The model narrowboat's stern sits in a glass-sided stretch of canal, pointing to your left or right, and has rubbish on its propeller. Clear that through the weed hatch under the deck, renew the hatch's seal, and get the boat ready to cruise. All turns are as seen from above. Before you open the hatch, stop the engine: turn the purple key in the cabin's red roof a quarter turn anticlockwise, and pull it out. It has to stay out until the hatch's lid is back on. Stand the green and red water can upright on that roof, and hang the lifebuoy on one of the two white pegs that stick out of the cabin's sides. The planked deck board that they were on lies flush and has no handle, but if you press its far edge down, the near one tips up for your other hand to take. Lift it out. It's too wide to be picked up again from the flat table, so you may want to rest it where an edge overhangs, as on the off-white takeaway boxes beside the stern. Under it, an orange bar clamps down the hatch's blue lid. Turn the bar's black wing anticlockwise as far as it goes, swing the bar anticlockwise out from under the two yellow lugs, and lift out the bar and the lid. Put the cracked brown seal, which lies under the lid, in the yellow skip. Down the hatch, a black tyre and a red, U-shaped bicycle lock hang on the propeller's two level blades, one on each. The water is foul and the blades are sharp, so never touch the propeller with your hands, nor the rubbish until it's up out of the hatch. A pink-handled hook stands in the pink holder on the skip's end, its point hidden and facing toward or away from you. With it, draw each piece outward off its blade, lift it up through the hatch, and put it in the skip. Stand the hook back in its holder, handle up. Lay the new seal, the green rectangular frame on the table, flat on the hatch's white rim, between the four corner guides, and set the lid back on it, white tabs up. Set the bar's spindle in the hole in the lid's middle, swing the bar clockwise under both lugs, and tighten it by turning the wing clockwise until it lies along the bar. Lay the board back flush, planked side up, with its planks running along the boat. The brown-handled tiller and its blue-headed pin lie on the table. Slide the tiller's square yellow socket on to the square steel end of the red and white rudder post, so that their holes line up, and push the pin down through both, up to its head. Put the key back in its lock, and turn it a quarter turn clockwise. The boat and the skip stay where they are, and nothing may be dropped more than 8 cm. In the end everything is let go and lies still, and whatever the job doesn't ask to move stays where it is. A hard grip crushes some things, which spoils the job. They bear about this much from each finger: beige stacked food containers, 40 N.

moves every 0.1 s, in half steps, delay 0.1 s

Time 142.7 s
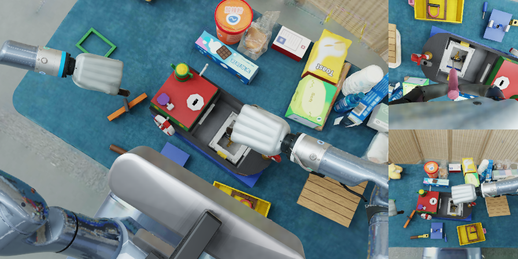C580 R530694281499600500404500528015e560619208 L446711312495598483596501472036e384624280

R500524504
R503522501
R503518501
R501516502
